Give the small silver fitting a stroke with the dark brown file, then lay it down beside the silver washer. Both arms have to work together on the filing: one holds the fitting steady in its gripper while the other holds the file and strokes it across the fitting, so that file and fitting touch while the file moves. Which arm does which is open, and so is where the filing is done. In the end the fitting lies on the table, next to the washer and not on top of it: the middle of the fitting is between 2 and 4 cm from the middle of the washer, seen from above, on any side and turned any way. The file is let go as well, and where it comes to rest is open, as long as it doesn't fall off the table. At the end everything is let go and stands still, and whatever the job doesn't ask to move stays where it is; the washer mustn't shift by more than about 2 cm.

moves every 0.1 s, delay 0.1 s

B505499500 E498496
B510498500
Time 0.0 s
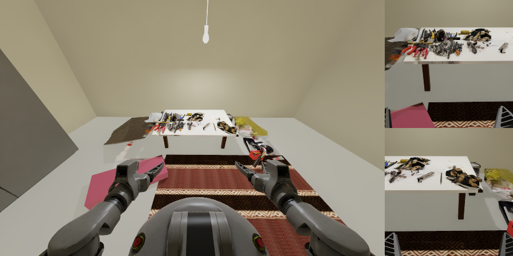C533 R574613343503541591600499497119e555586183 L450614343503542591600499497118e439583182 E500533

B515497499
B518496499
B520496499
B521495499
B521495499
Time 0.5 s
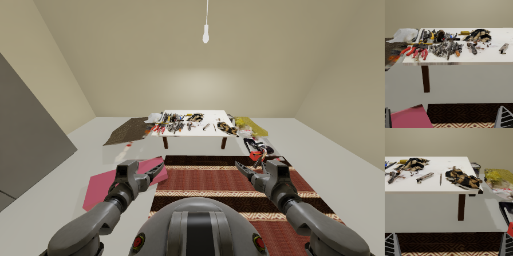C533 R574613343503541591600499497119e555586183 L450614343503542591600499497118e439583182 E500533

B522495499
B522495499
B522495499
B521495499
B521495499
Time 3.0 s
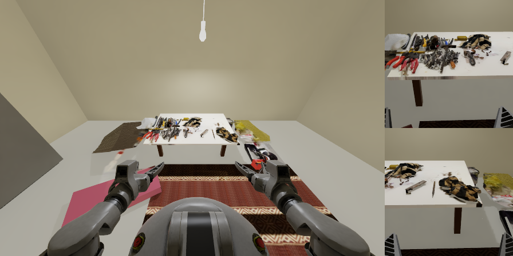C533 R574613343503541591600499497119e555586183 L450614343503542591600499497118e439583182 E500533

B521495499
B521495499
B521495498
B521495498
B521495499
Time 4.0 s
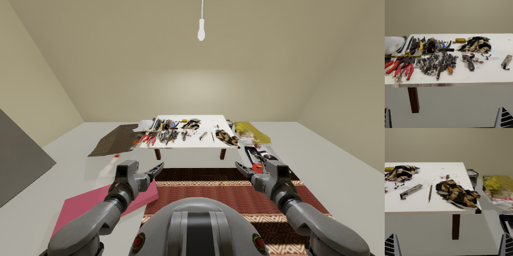C533 R574613343503541591600499497119e555586183 L450614343503542591600499497118e439583182 E500533

B522496499
B521495499
B521495499
B521495499
B521495499
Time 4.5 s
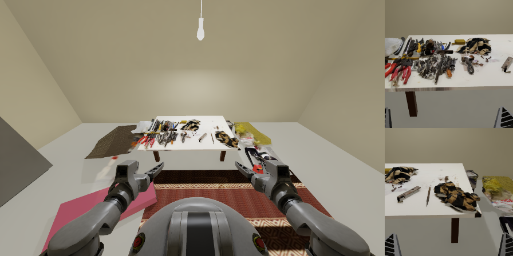C533 R574613343503541591600499497119e555586183 L450614343503542591600499497118e439583182 E500533

B521495499
B522495498
B522495498
B522495499
B522495499
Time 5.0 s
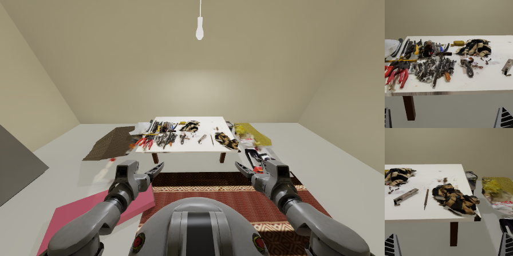C533 R574613343503541591600499497119e555586183 L450614343503542591600499497118e439583182 E500533

B521495499
B521495499
B521495498
B521495499
B521495499
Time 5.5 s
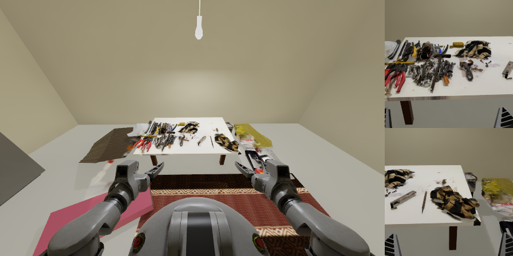C533 R574613343503541591600499497119e555586183 L450614343503542591600499497118e439583182 E500533

B521495499
B521495498
B522495498
B522495498
B522495499
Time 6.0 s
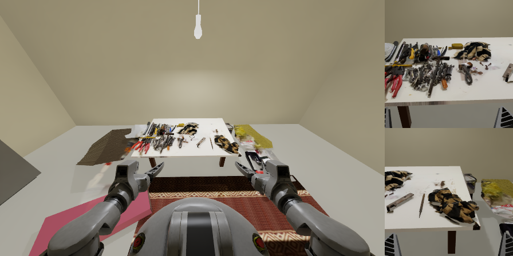C533 R574613343503541591600499497119e555586183 L450614343503542591600499497118e439583182 E500533

B522495499
B521495499
B521495499
B521496499
B521496499
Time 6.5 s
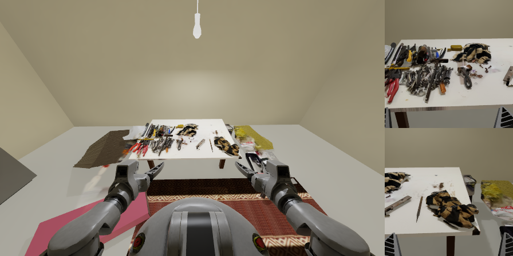C533 R574613343503541591600499497119e555586183 L450614343503542591600499497118e439583182 E500533

B521495498
B521495499
B522495499
B522495499
B522495499
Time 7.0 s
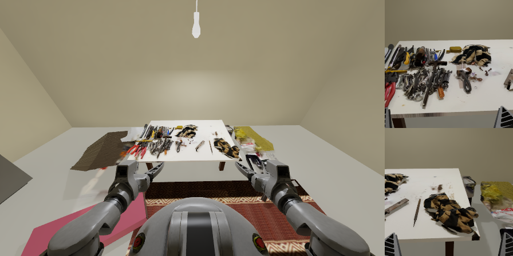C533 R574613343503541591600499497119e555586183 L450614343503542591600499497118e439583182 E500533

B522495498
B521495498
B521495499
B521495499
B521495499
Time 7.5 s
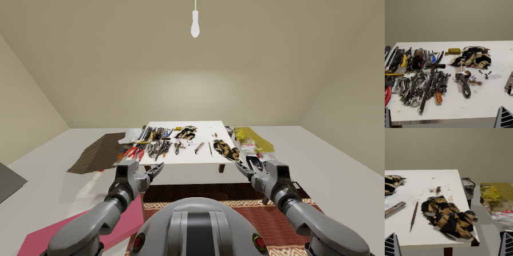C533 R574613343503541591600499497119e555586183 L450614343503542591600499497118e439583182 E500533

B521495499
B522495499
B522495498
B522495498
B522495499
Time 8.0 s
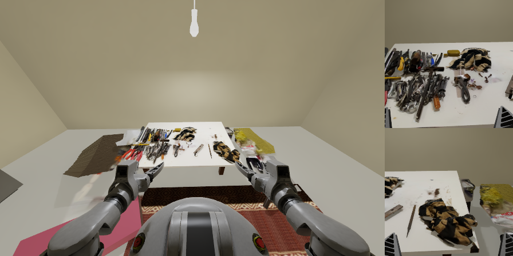C533 R574613343503541591600499497119e555586183 L450614343503542591600499497118e439583182 E500533

B521496499
B521496499
B521496499
B521495499
B521495499
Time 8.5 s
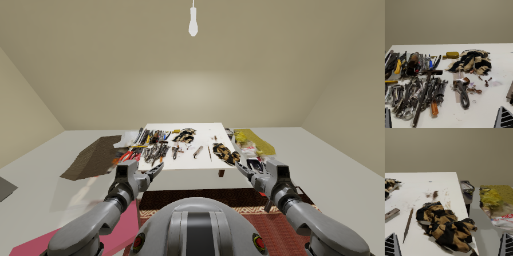C533 R574613343503541591600499497119e555586183 L450614343503542591600499497118e439583182 E500533

B521495498
B521495498
B522495499
B522495499
B522495499
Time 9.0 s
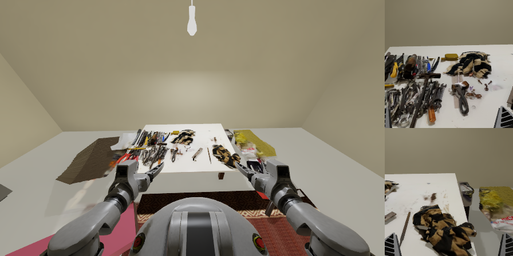C533 R574613343503541591600499497119e555586183 L450614343503542591600499497118e439583182 E500533

B522495499
B521495499
B521495499
B521495499
B521495498
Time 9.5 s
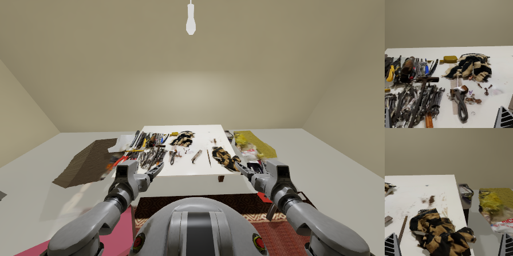C533 R574613343503541591600499497119e555586183 L450614343503542591600499497118e439583182 E500533

B521495498
B522495499
B522495499
B522495499
B522495499
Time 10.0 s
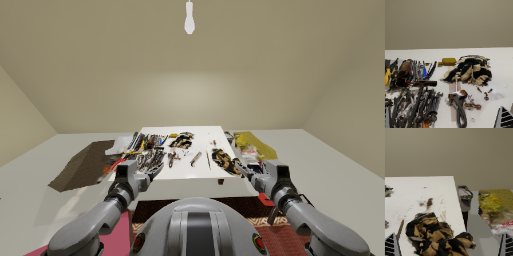C533 R574613343503541591600499497119e555586183 L449614343503542591600499497118e439583182 E500533

B521495499
B521496499
B521496499
B521496498
B521495498
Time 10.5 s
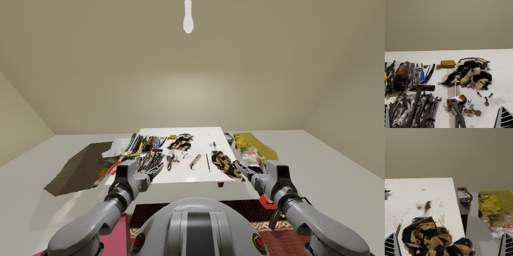C533 R574613343503541591600499497119e555586183 L449614343503542591600499497118e439583182 E500533

B521495499
B522495499
B522495499
B517496499
B512497499
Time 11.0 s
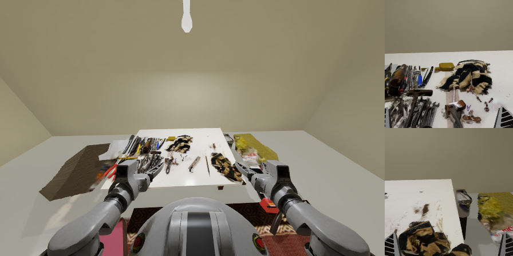C533 R574613343503541591600499497119e555586182 L449614343503542591600499497118e439583181 E500533

B507498499
hold
hold
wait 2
R496504502497498501494 L504504502498504501494
R492507505494496502494 L507507504495508503494
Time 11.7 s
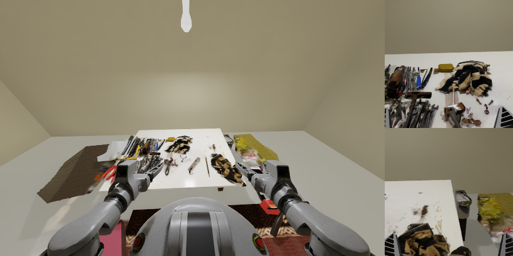C533 R574614343503542591600499497118e555587185 L450614343504542591600499497117e437584183 E500533

R487508509492494503487 L512509507493512505486
R485509512491493503490 L516510509492515505489
R484509513490493504486 L517510510492516505485
R483508514490493504490 L516510511492515506490
R484508514495493504485 L514512511491515507485
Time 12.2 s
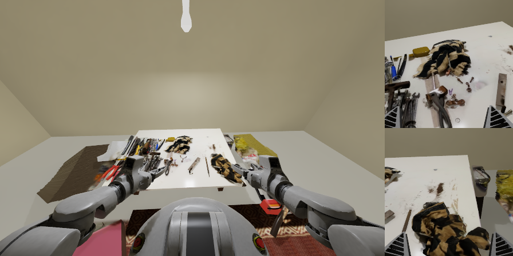C533 R567621346490556582600506508095e561601205 L456621345520556581596504474093e423592200 E500533

R494506509493497501490 L507506508495509505489
R494508508489498501500e585503555 L505505509495508505495
R491512509485497501490e590498567 L513512507491512505489
R490515511482495502490e588493578 L508515510489513508489e424443571
R491517512479495502484e596481581 L508516511487515511484e427430586
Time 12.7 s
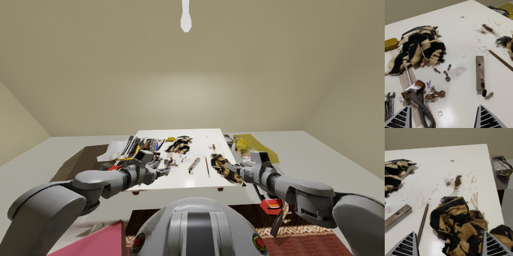C533 R558625350481562576598512514074e579605219 L464627347531565569589506455071e405589222 E500533

R493518514477496502490e609462581 L506517514485517513489e438425598
R494522514475497501484e615443582 L504518517485518515483e453422604
R502527515474500499489e605431583 L496514522487516516489e471424601
R512529518475504495484e586424583 L489506531492512516484e489435587
R517524523480505493490e558428578 L496501531495511513489
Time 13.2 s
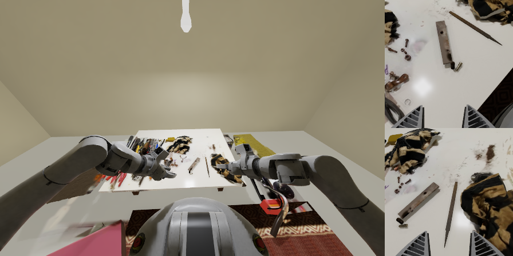C533 R543634351468578554595524520045e609594244 L474640346535585540571503430042e388564259 E500533

R517509532487506492484e531439571 L504498532495512511482
R504498535492504494489 L508497531495512510488e520453569
R494495536492503494493 L511497532496512511493e528453567
R490495537492503494500e491449571 L515496533497513511500e537457564
R488496537491503493500e481445575 L518496533497514510500
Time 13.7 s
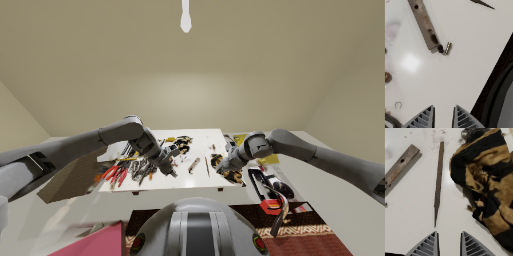C533 R542648354478593529598520510025e621570275 L477649350524596518553503415020e397545293 E500533

R485496539490503491500e468446577 L521498530497513510500
R484495540491503490500e458451573 L520504518496512510500
R484491539494502492500e456462558 L518503516497511508500
R483491530496500495500 L516502513498509505500e542471524
R488496513498499497500 L511499510499505503500e527475514
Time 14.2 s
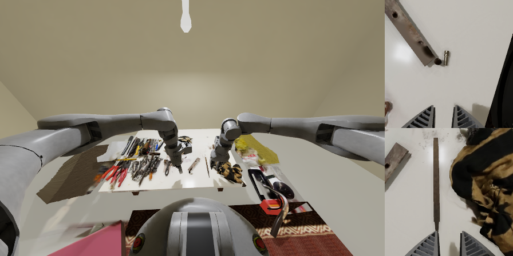C533 R537652365492599511600508503025e607552303 L484654358509599505533502406020e419533314 E500533

R493502505497499497500 L511495514501504502500
R494504504496500497500e479485517 L509501507499505503500
R494503505496499497500e478483517 L507503505498505503500e526486508
R492497510498499498500 L507501505499504502500e523485506
R493499506498499498500 L508498507500503501500
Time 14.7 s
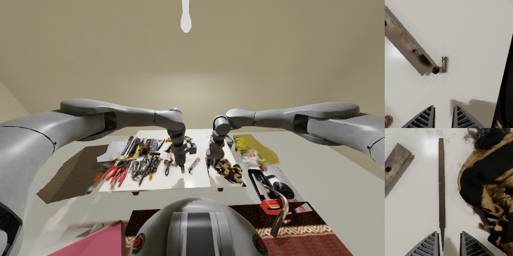C533 R533654367497600505600503503025e596547312 L487656360504600502526501403020e432525319 E500533

R495503502497500498500 L507500505500503502500
R496504501497500498500e482487510 L505502504499503502500
R496505500497499498500e481485510 L505503503499503502500e521491503
R494495508 L503501504e516490502
R496496504 L504496506
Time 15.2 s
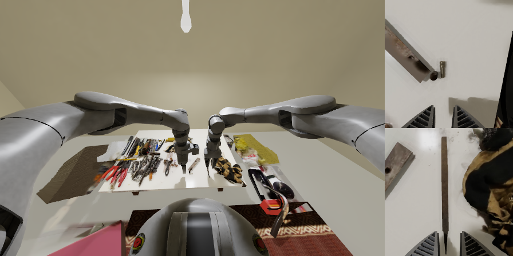C533 R532655368500600500600500504025e588544316 L489657361500600500521500402020e440522321 E500533

L502498504
hold
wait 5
R499509500
R498518501
R500516499
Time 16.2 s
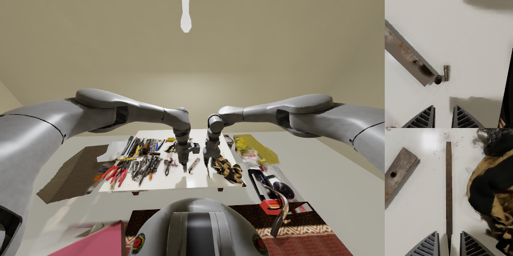C533 R530656370499600500600501504025e586544316 L490657362500600501521500402020e442520321 E500533

R500515497
R501516499e493502502
R501517498e492502502
R498507502
R498505503
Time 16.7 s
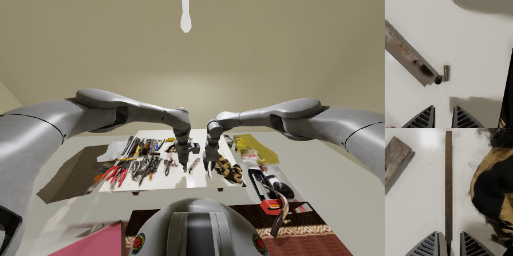C533 R530663368500600499600500504025e584546317 L490657362500600501521500402020e442520321 E500533

R500508502
R501510500
R502507499
R502507500
R502508501
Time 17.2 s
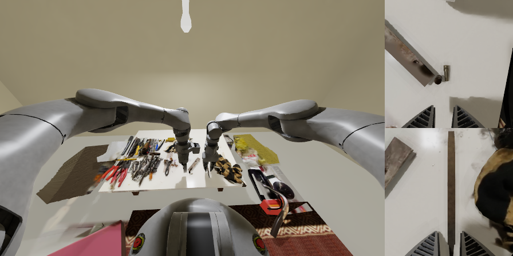C533 R530665369500600500600500504025e583547317 L490657362500600501521500402020e442520321 E500533

R502507500
R501507500
R501507500
R501506499
R502504499
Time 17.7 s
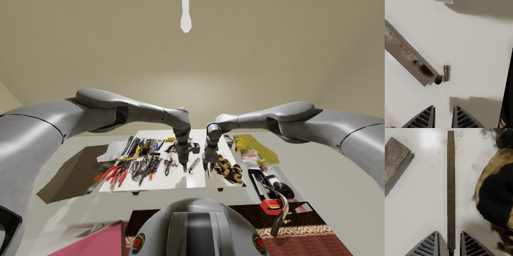C533 R530667369499600500600501504025e582549316 L490657362500600501521500402020e442520321 E500533

R502503500
R502503500
R501502500
hold
hold
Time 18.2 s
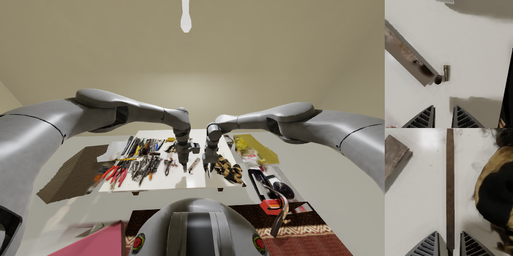C533 R530668369500600500600500504025e582549316 L490657362500600501521500402020e442520321 E500533

hold
R501501500
R501502500
hold
hold
hold
hold
hold
R500501500
hold
hold
hold
hold
R500501500
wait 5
L500500500500500500492
L500500500500500500492
hold
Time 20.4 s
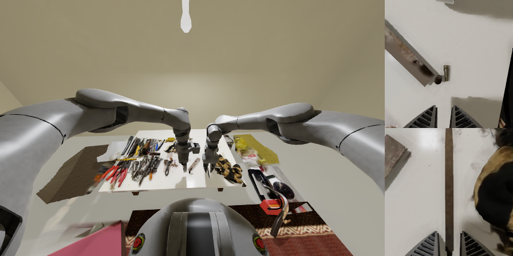C533 R530669369500600500600500504025e582549316 L490657362500600501521501402014e442520321 E500533

hold
hold
hold
R500501500500500499475
R500501500500500499475
R500501499500500500492
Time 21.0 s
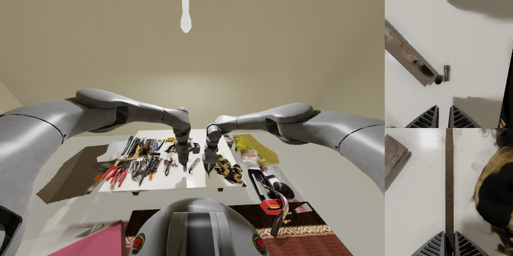C533 R530669369500600500600500504009e582549316 L490656362500600501521501402012e442520321 E500533

R501501499500500500492
R501500499500500500492
R502486497503499501492
R504471495505498503492
R505474501505499503492
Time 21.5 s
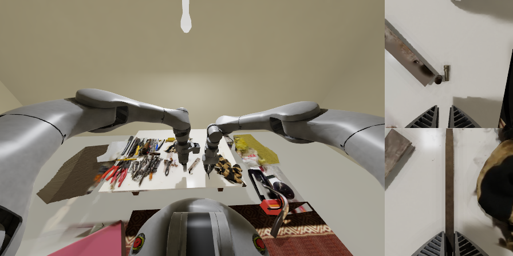C533 R530666367498600502600502505009e586547315 L490656362500600501521501402012e442520321 E500533

R510476498507499504492 L510500501
R512473489510497506492 L519500502500502500500e522497502
R512472488510498506492 L521501501e524496502
R514475485509499506492 L524504506501504500500
R516479483509498506492e543484467 L525508505500504500500
